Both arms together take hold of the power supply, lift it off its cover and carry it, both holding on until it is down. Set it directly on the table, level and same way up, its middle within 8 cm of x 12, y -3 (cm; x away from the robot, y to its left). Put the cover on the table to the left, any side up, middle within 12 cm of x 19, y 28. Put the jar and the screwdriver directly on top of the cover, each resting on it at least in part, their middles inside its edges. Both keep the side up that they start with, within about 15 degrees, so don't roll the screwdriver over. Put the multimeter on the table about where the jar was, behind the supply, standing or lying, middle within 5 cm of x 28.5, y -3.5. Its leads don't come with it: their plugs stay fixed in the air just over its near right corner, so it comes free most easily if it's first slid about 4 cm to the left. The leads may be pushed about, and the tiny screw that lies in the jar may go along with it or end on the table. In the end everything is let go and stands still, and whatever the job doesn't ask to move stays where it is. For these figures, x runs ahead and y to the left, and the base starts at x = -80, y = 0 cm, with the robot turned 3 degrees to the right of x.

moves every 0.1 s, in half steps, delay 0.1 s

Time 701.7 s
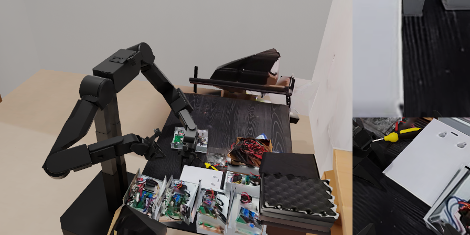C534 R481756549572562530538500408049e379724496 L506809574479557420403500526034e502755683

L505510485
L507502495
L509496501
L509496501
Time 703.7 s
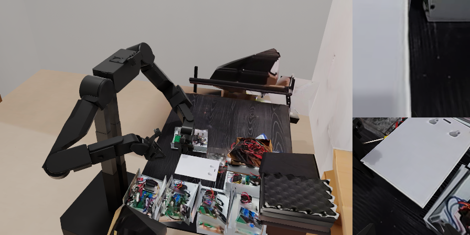C534 R481756549572562530538500408049e379724496 L501796579479561424403499526002e501753690

L499474492493498499499
L499478492493500499499
L498476490493500499499
L501476491493500499499
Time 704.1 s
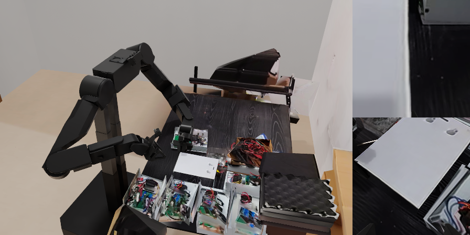C534 R481756549572562530538500408049e379724496 L500795580479560423403498525002e500754692

L497482493
L498490494
L497496497
L499496498
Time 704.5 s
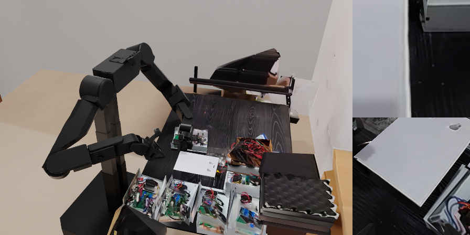C534 R481756549572562530538500408049e379724496 L501793579479558421403500526002e500754692

L499496498
hold
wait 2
L503496523500496500499
L505490548500492500499
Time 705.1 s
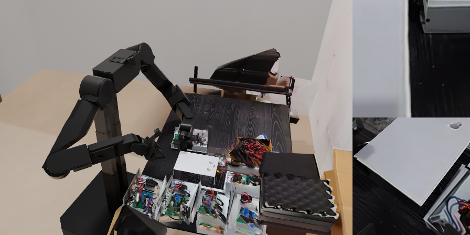C534 R481756549572562530538500408049e378724496 L500792579480557421403500525002e499753694

L511490573502486499499
L523496586504480498499
L524494583503478501499
L521490576499478503499
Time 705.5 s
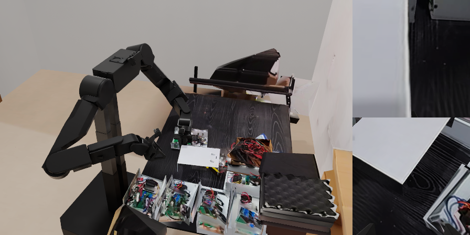C534 R481756549572562530538500408049e378724496 L503791590489558420401501515002e495751704

L525494574500476500499
L530498576502474499499
L530500576503474501499
L530500576501474502499
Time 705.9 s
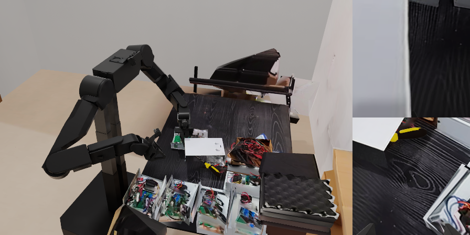C534 R481756549572562530538500408049e378724496 L509790605505558418400500494002e487747718

L530500576500474500499
L531500578503474501499
L529500579503474501499
L531498578502474499499e461472547
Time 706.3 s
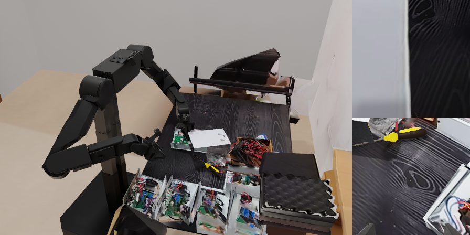C534 R481756549572562530538500408049e378724496 L515790619520557420403500476002e480742727

L531498578503472501499e461472542
L532500576503472501499
L530502576504476500499
L534498577502474499499
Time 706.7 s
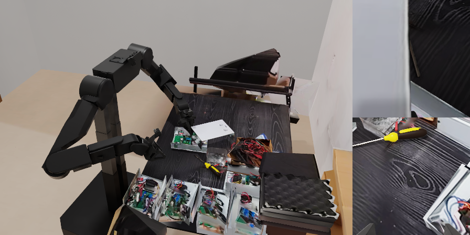C534 R481756549572562530538500408049e378724496 L520790631533557425409499459002e474738734

L533500579502472499499
L529504579503474501499
L531504578504474500499
L535502579504474500499
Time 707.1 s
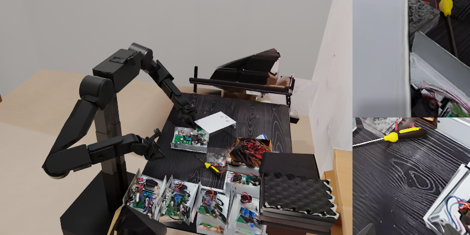C534 R481756549572562530538500408049e378724496 L526791646548557434420499440002e468733740

L537502578503474501499
L538506580504474500499
L540510585506472500499
L542516589507470501499e477488512
